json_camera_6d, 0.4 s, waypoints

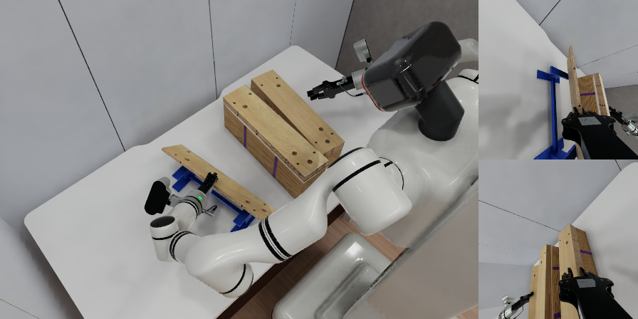R 241 -211 1233, -88 24 41, 46 23 86, 24. L -74 62 1076, 24 -29 93, 39 -85 -37, 8. Camera 1032, 0 -57 -82
{"right": {"position": [0.241, -0.211, 1.233], "rotation": [-0.114, -0.944, 0.309, 0.457, 0.226, 0.860], "gripper": 0.024}, "left": {"position": [-0.074, 0.062, 1.076], "rotation": [-0.890, -0.447, 0.089, 0.388, -0.846, -0.367], "gripper": 0.008}}

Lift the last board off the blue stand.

{"right": {"position": [0.241, -0.211, 1.233], "rotation": [-0.115, -0.944, 0.309, 0.456, 0.226, 0.861], "gripper": 0.024}, "left": {"position": [-0.117, 0.057, 1.049], "rotation": [-0.860, -0.506, 0.073, 0.492, -0.858, -0.151], "gripper": 0.000}}
